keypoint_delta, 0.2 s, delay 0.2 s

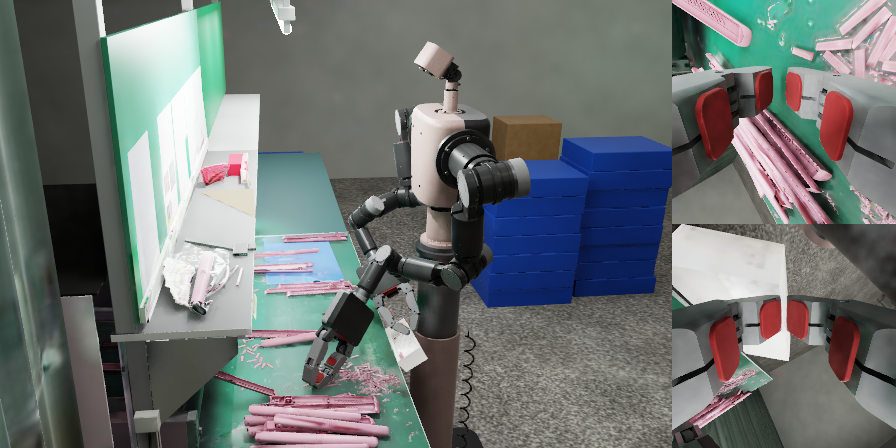R 234 1012 1782, 40 65 -65, 87 -48 6, 9. L -67 1004 1491, -50 68 -54, 54 73 42, 21. Camera 1027, 0 34 94, 100 0 0

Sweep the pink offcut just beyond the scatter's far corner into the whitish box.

R500500500504498500496502500 L500504501501502502497495498
